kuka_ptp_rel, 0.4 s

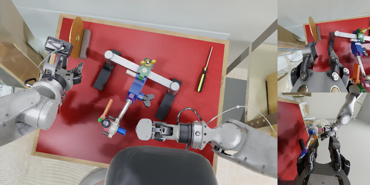R joints -24 -34 -13 -113 -126 24 -24, 247 35 214, -6 100 -1, 0 1 100, 35. L joints -23 -13 40 -131 -8 38 -13, 417 253 191, 68 -16 -72, -19 -98 4, 34. Camera 179 26 1255, 16 2 -99, 13 -99 0

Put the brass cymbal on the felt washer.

R: GRIP(36.3)
L: PTP_REL {A1 8.73, A2 -1.69, A3 -3.34, A4 6.17, A5 -6.78, A6 -1.26, A7 13.11}
L: GRIP(34.2)
